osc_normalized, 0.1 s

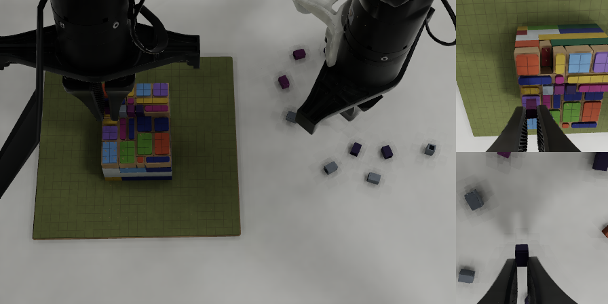R 313 -143 46, -1 1 -100, 68 -73 -1, 6. L 297 83 80, -16 0 -99, -1 -100 0, 6. Camera -22 14 680, 41 -6 -91, -4 -100 4

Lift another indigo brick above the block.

[0.000, 0.000, 0.000, 0.000, 0.000, 0.000, 0.98, 0.002, -0.002, -0.001, 0.000, 0.000, 0.000, 0.96]
